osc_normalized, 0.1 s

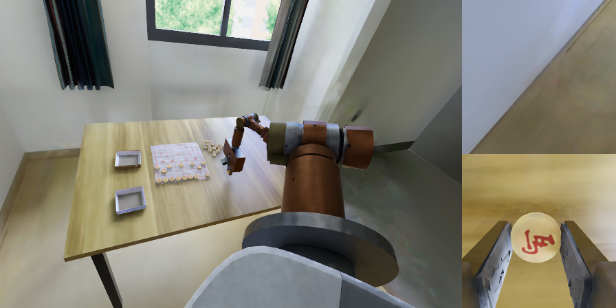R 413 -817 39, 0 0 -100, 74 -67 0, 22. L 611 472 -73, 65 2 -76, 2 -100 -1, 84. Base. Head -62 45. Camera 140 -46 778, 27 -74 -61, -87 -46 17

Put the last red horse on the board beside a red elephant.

[0.127, 0.109, 0.008, 0.004, -0.008, 0.002, 0.69, 0.000, 0.000, 0.000, 0.000, 0.000, 0.000, -0.98, 0.000, 0.000, 0.000, 0.000, 0.000]
